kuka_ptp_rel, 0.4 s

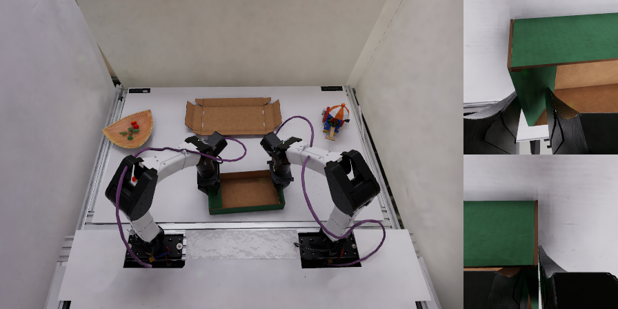R joints 32 99 60 -49 2 28, 221 -153 3, 5 -2 -100, 8 -100 2, 8. L joints -38 97 64 -54 5 -42, 195 106 35, -1 -10 -99, 7 -99 10, 30. Camera -181 18 937, 51 1 -86, 0 -100 -1

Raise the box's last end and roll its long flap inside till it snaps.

R: PTP_REL {A1 0.17, A2 -0.27, A3 -0.24, A4 -0.11, A5 0.54, A6 -0.14}
R: GRIP(0.0)
L: PTP_REL {A1 0.28, A2 1.42, A3 -2.57, A4 3.04, A5 -0.16, A6 1.15}
L: GRIP(23.0)
